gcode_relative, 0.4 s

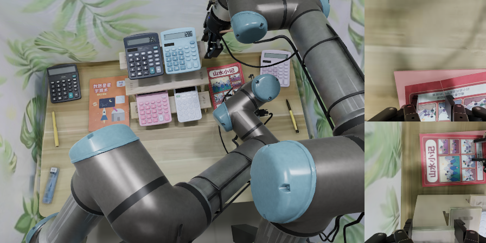R 695 -101 178, -1 22 -98, -100 -3 0, 64. L 566 -224 16, 31 1 -95, -4 100 0, 44. Camera 192 27 922, 31 -3 -95, -9 -100 0

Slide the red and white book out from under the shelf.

T1 G91 G1 X0.0 Y0.0 Z0.0 A0.0 B0.0 C0.0 S23.7
T2 G91 G1 X-1.4 Y-3.8 Z0.7
